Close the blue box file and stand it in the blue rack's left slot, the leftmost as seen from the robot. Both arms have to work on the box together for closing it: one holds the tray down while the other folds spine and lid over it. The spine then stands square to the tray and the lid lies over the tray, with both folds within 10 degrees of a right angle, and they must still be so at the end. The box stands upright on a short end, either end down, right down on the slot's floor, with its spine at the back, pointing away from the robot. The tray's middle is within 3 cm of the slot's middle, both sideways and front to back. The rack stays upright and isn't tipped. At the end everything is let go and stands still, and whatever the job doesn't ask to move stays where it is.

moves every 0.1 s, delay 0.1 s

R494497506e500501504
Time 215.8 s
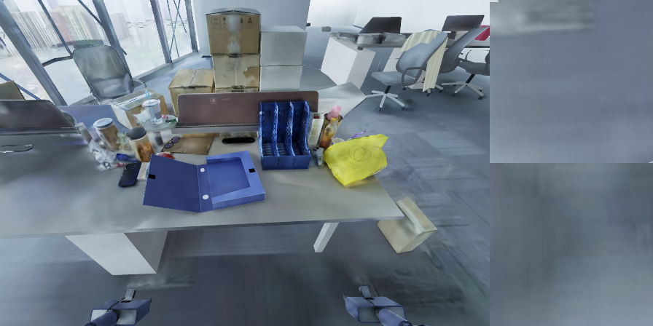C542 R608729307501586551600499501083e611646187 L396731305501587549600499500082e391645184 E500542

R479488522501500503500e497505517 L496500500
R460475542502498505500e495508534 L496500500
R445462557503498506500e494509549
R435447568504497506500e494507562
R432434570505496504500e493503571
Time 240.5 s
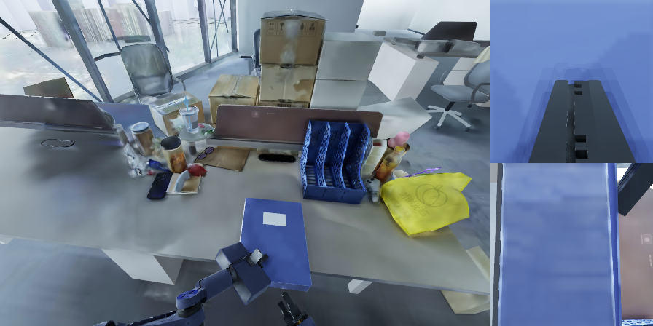C541 R529676294453500588501400501081e640636225 L519667321567553552562500421000e389636251 E500542

L500494500
L499492500
L497490499501500499500
L494490499502500497500
L492491499502500496500
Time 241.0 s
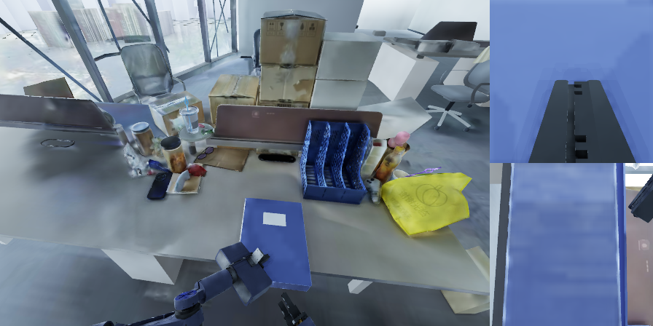C541 R529676294453500588500400500081e640636225 L519663320568551553561500421000e388636251 E500542

L492493498503500496500
L492494498503500497500
L492496498503500497500
L493496499502500497500
L493496499502500497500
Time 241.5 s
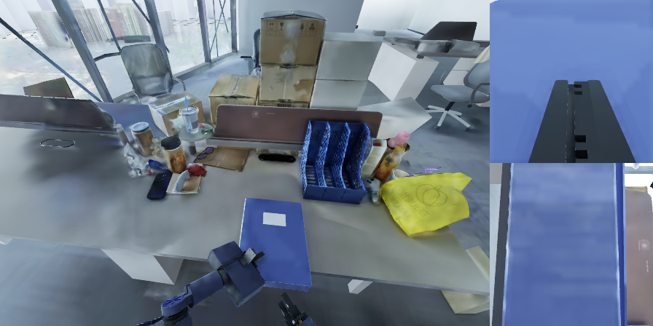C541 R529676294453500588500400500081e640636225 L515659320571544555561500421000e383638246 E500542

L494495499502500497500
L497499499
L497499499501499499500
L496497499502499498500
L496498499
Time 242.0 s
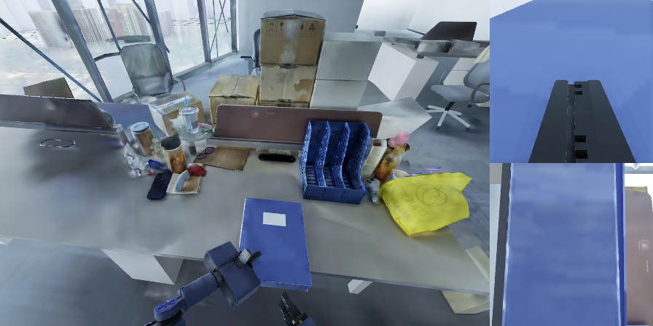C541 R529676294453500588500400500081e640636225 L513657319572539557562500421000e380638242 E500542

L496498499501500498500
L497498500
L497499499501500499500
L497498499
L498499500501500499500
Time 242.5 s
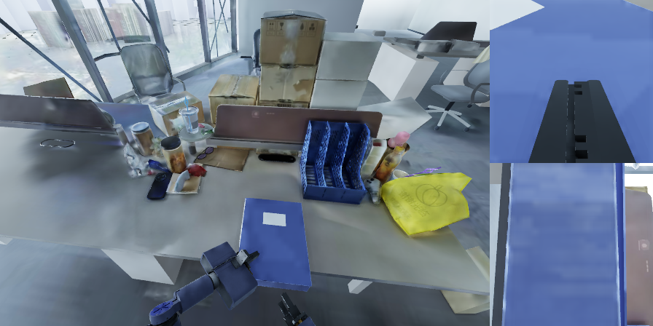C541 R529676294453500588500400500081e640636225 L511655319574536558562500421000e379639238 E500542

L498499500
L498499500501500499500
L498499500
L498499499500500498500
L498499499
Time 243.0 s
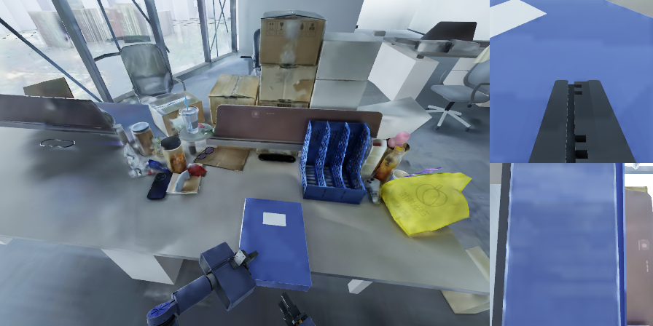C541 R529676294453500588500400500081e640636225 L510654319575533558562499421000e378639236 E500542

L498499500501500499500
L498499500
L498499499
L498499500501500499500
L498498500
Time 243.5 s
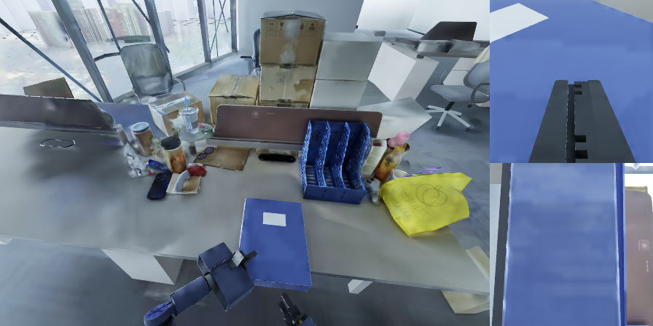C541 R529676294453500588500400500081e640636225 L509653319575531558561500421000e377640235 E500542

L498500499
hold
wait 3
R499500502 L499499500501500499540
R498500503 L498498500501500498540
R497500506 L495497499501500498540
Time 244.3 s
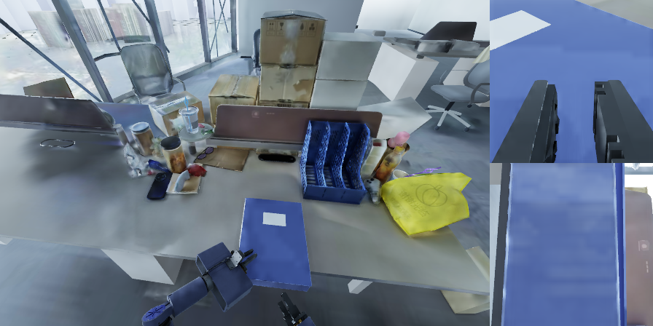C541 R529676294452500588500400500081e640636226 L508653318575529559562500421019e377640232 E500542

R496500509 L493495499503499497540
R495500511 L492495499503499496538
R495501511 L492496498503499496522
R495501511 L492494499503499497506
R495500512 L492494498503499497500
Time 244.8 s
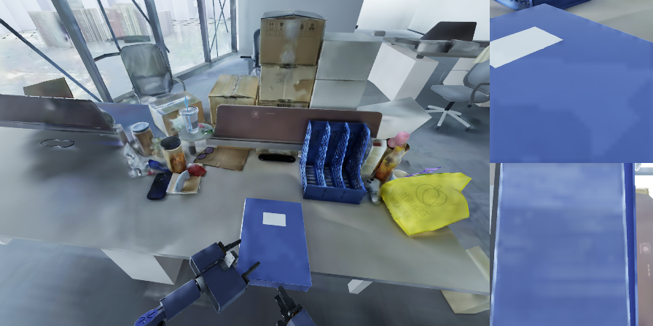C541 R526676299452500588500400500081e638636228 L504650318576522561563500422082e376641224 E500542

R495500512 L491494498504499496500
R495501511 L492495497503500496500
R495501511 L492495498503500496500
R494500512 L491494499503499496500
R494500512500499500500 L492495497503499497500
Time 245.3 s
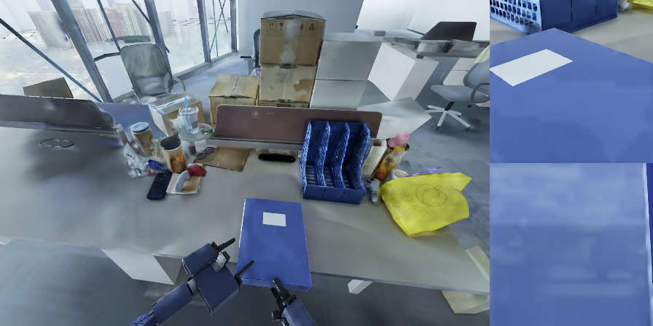C541 R524677305452500588499400500081e635637231 L500647318576513563564500423082e378643214 E500542

R495500511 L492495498503499497500
R496500511 L492495498503499496500
R496501510 L492495498503499496500
R496501507 L492494498503499496500
R497500505 L492494498504500496500
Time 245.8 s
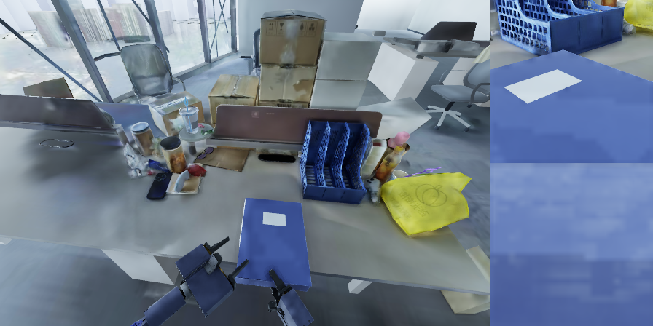C541 R521677311452500587499400500081e633637234 L495643317576503565565500424082e382643204 E500542

R499500503500500500460 L492495497504500497500
R500500501500500500460 L491495498503499497500
R500500500500500500460 L491494498503499496500
R500500500500500500460 L492495498503499496500
R500500500500500500460 L492495498503499497500
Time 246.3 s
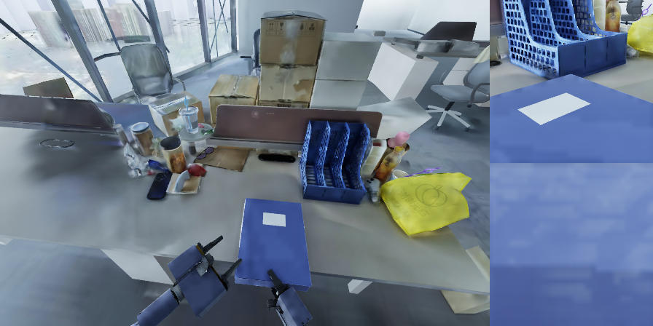C541 R521677311452500587499400500054e633637234 L491639316575494566566500425082e386643196 E500542

R500500500500500500460 L492494498503499497500
R500499500 L491494498503499496500
R500497500 L492495498503500496500
R500494500 L492495498503500496500
R500491500 L491495498504499497500
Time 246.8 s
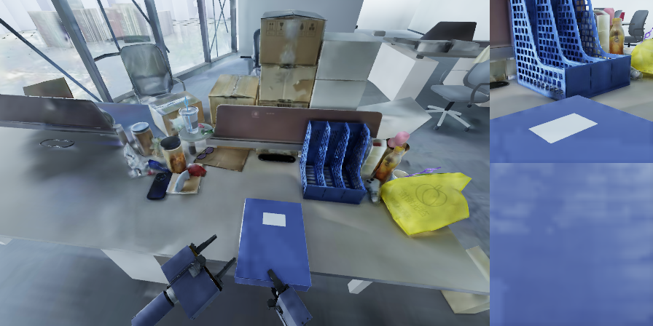C541 R521676311452501587500400501054e633637234 L487636316574486566567500426082e389643192 E500542

R500491500 L493496498503499497500
R500492500 L495497498502499497500
R500492500 L495497498
R500494500 L496498499501500499500
R500495500 L496498499502500499500
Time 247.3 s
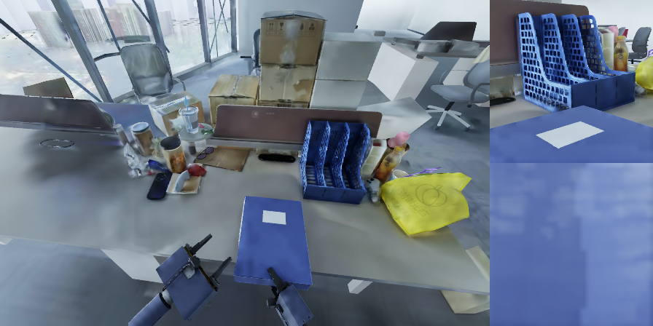C541 R520672311451501587500400501054e634636235 L484634315572479566568500427082e392643188 E500542

R500495500 L496498499502500498500
R500495500 L497498499
R500495500 L497498499501499499500
R500495500 L497499499
R500496500 L498499499
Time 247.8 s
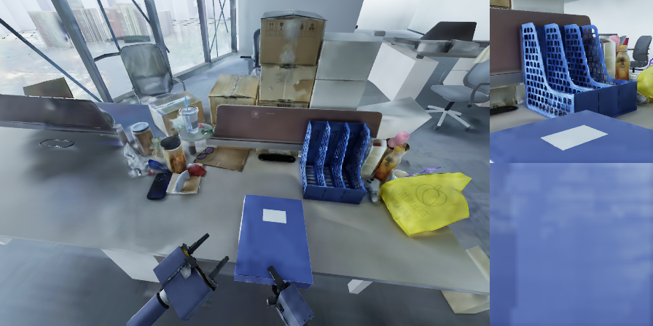C541 R520670311452501587500400501054e635636235 L482633315571476566568500427082e393643188 E500542

R500497500 L498499499501500499500
R500497501 L497500499
R500497500 L497500499
R500496500 L498499499501500499500
R499497500 L498499499
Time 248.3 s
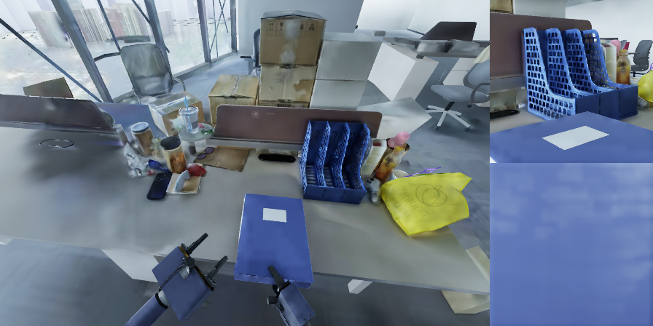C541 R521668311451501587500400501054e636636235 L481632315571474566568500427082e393643187 E500542

R500497500 L498500499
R500497500 L498500499501500499500
R500497500 L498499499
R500497500
R500497500 L498500499
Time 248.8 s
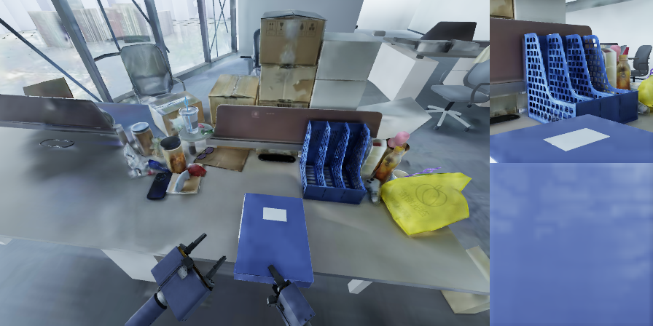C541 R520667311452501587500400501054e636635235 L480632315570473566568500427082e394643187 E500542

R500497501 L498500499501500499500
R500497500 L498499499
R500498500
hold
hold
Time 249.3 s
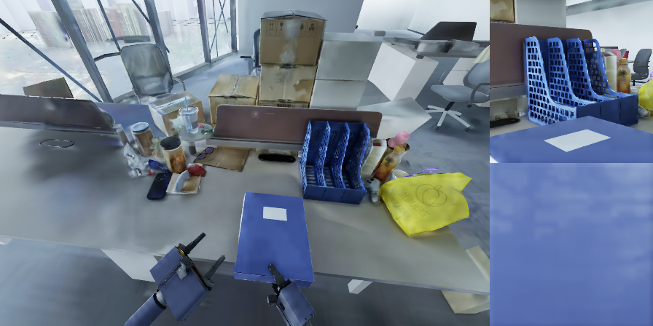C541 R520666311451501587500400501054e636635235 L480631315570472566568500427082e394643187 E500542

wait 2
R500491506501502501490e497501502
R502469524502508506490e489503506
R507441545504515513490e479505511
R515416558504522519490e468506516
R526401562503527524490e460506521
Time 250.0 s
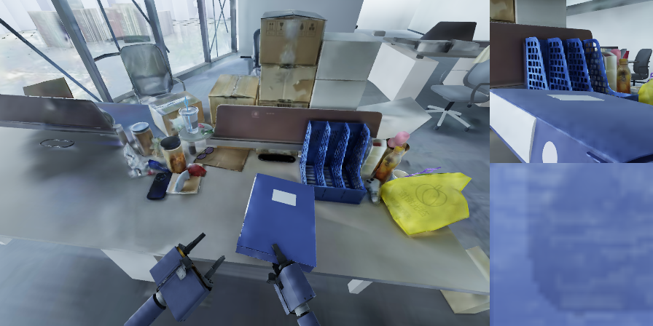C541 R525644328472490596516401495054e628636240 L480631314570472566568500427082e394643186 E500542

R538395557501529529490e453503525
R547399546497528532490e449500527
R550410531494526534490e445495528
R548428516490522534490e444491527
R541440504488517535490e444487527
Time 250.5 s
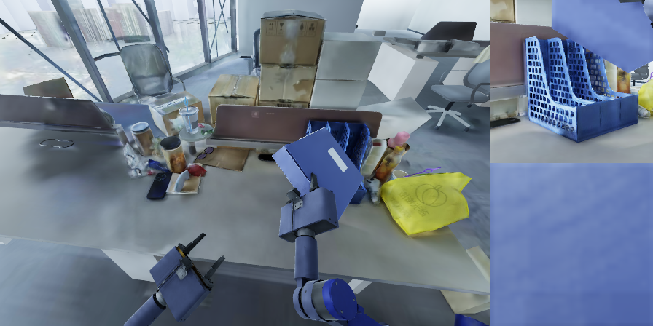C541 R550595349528499596562424482054e602635253 L480631314570472566568500427082e394643186 E500542

R531454494487511534490e447483524
R520466487487506530490e451481521
R509476484489502525490e458481517
R503481484491500521490e465482514
R499487486493499516490e474486510
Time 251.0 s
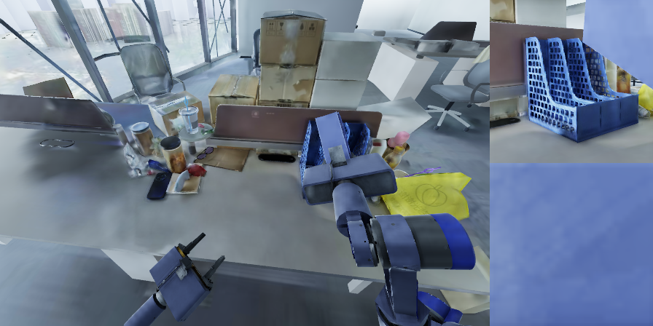C541 R560578343530536588590460486054e580628263 L480631314570472566568500427082e394643186 E500542

R498493491496499509490e485491505
R499497497499499503490e495497501
hold
hold
hold
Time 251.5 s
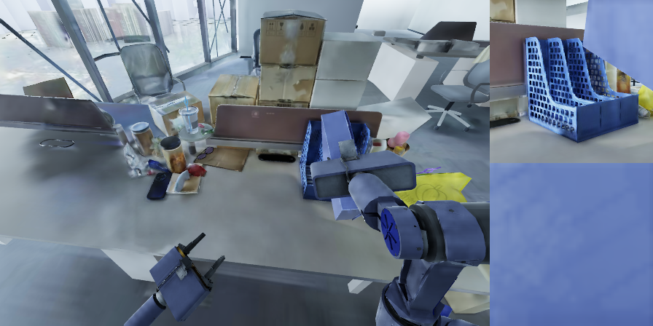C541 R560576341526541587593466488054e575624266 L480631314570472566568500427082e394643186 E500542

hold
R499501505e501498503
R500505517497501500490e505494511
R503510533493501501490e509486522
R507512546490502503490e514480530
R514512553488503505490e518473536
R521510555487504508490e521468538
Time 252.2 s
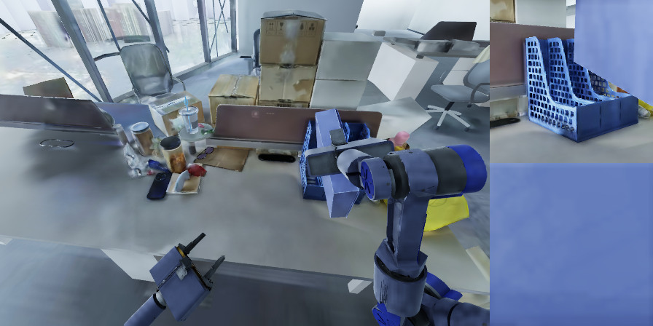C541 R561580357526552581594469490054e579618275 L480631314570472566568500427082e394643186 E500542

R525507552487504512490e521465536
R528500548487505515490e522462535
R527496540488505516490e521462531
R523491530491503515490e518467524
R517489521494502513490e514474517
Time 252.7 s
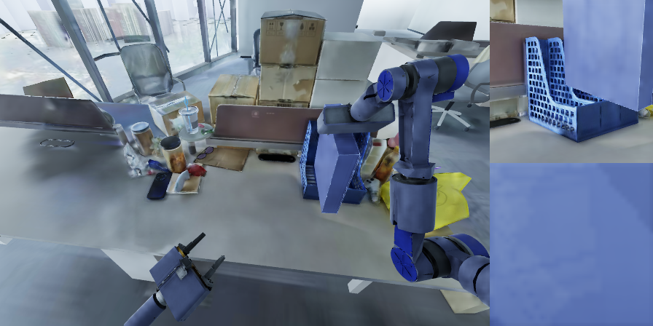C541 R574582381516575565599490488054e589600292 L480631314570472566568500427082e394643186 E500542

R509493511496502508490e508484510
R504497504498501503490e503493504
hold
hold
hold
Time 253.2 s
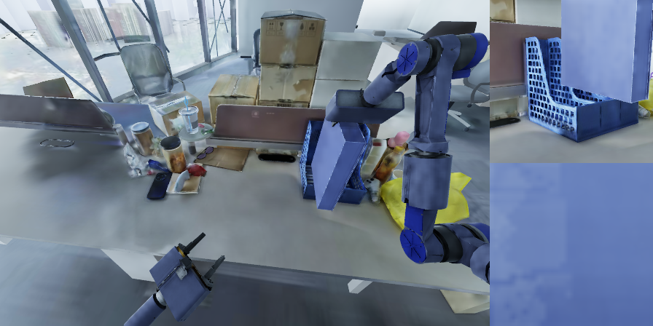C541 R578580385510579560599499486054e593593296 L480631314570472566568500427082e394643186 E500542

hold
R500500502
R501500504502500500490
R501500508503500500490
R501500510503500500490
R501500512504500500490
R502500512504500500490
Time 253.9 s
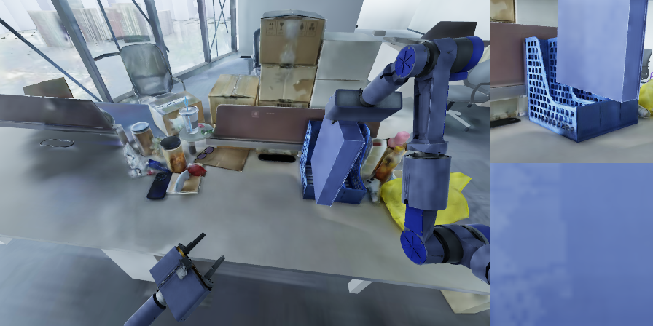C541 R578579390510576565599499486054e593594296 L480631314570472566568500427082e394643186 E500542

R502500512504500499490
R502500513504500499490
R502499513504500500490
R501500512504500500490
R501500513504500500490
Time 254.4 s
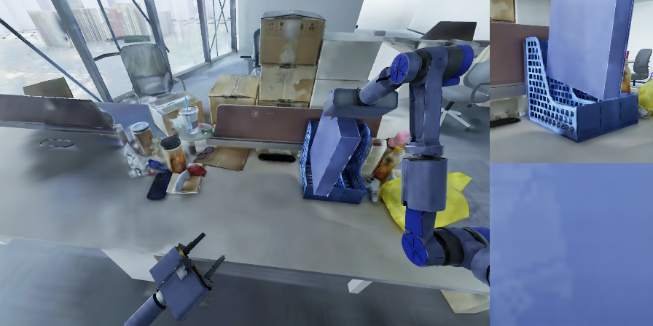C541 R579579396510571570599500486054e594595296 L480631314570472566568500427082e394643186 E500542

R502500513504500500490
R502500512504500499490
R501500512504500499490
R501500512504500500490
R502501513503500500490
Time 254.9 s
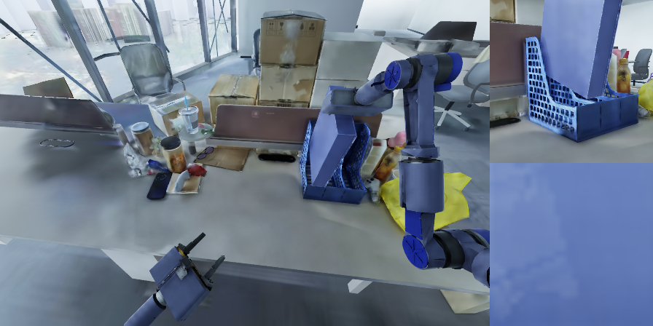C541 R580578402510565575599500486054e595596295 L480631314570472566568500427082e394643186 E500542

R502503512
R501504511
R501506511
R501507510499500500490
R501509508498500500490
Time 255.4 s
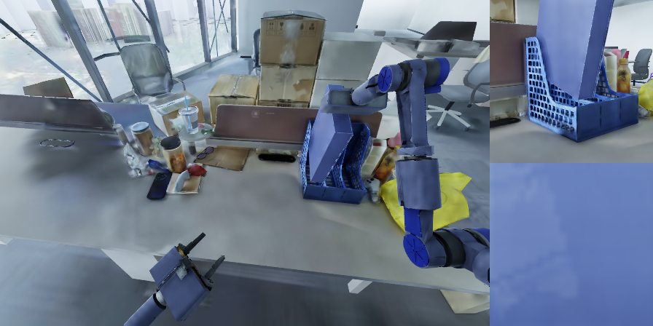C541 R581581409511565576599500486054e595596296 L480631314570472566568500427082e394643186 E500542

R501510507497500501490
R501511507497500501490
R500511507497500500490
R500511507497500500490
R500510507497500500490
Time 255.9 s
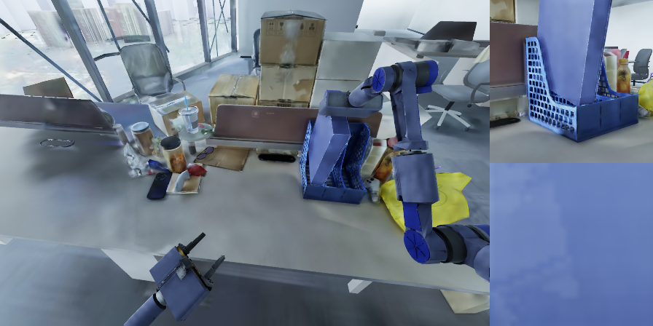C541 R582587413511569572599500486054e595593297 L480631314570472566568500427082e394643186 E500542

R501510507497500501490
R501510507497500501490
R501510508497500500490
R500510508497500500490
R500509508497500501490
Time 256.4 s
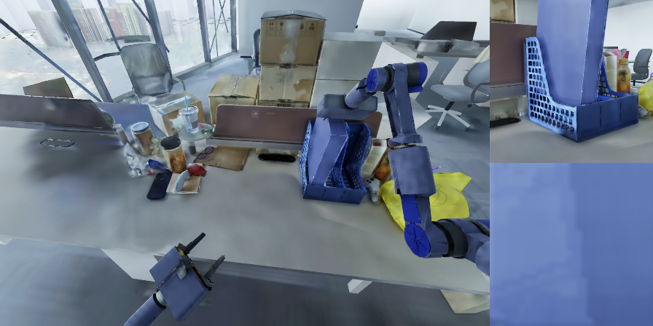C541 R583593416510573568599500486054e594590298 L480631314570472566568500427082e394643186 E500542

R501509508497500501490
R501510508497500500490
R500510508496499500490
R500509508496499501490
R500508508497500501490
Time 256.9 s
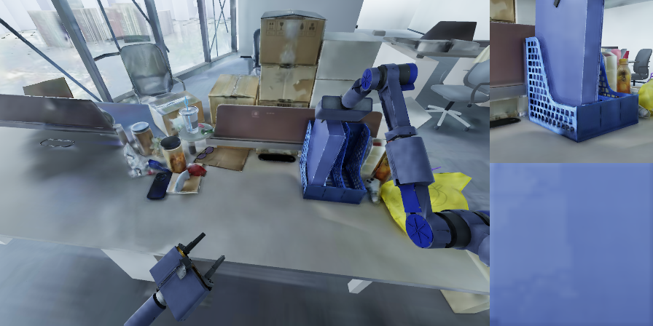C541 R584597421509577563599500486054e593585300 L480631314570472566568500427082e394643186 E500542

R500509508497500500490
R501510507
R500505504499500500490
R500506503498500501490
R500508504
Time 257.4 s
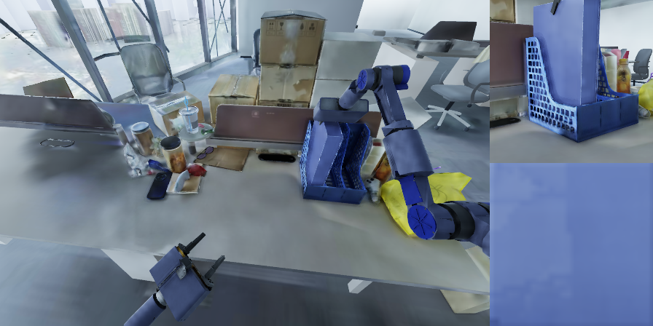C541 R584601423509579560599500486054e593581302 L480631314570472566568500427082e394643186 E500542

R500507504499500500490
R500507503
R500506503498500500490
R500506503
R500503503
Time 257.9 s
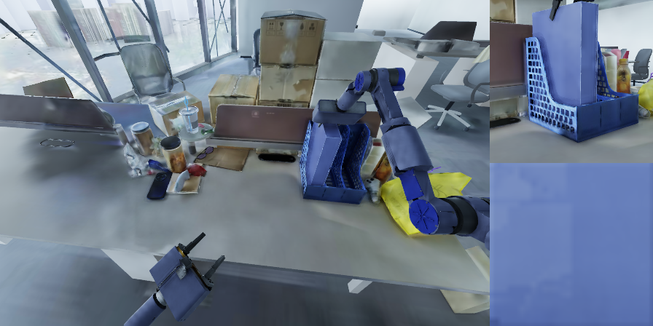C541 R584605425508581558599500486054e592578302 L480631314570472566568500427082e394643186 E500542

R499505501
R499506501
R500506501
R500505500
R500504500
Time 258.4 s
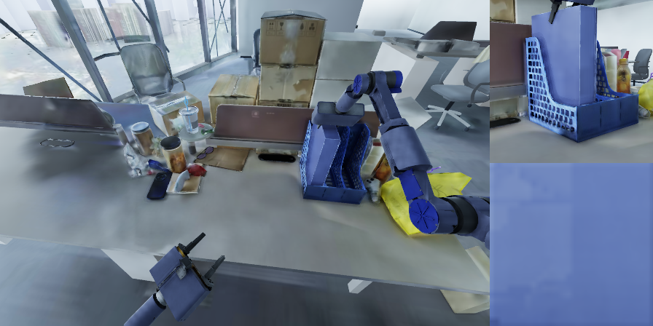C541 R584608426508581558599500486054e592578302 L480631314570472566568500427082e394643186 E500542

R500503501
R499503500
R499503500
R500503500
R500503500
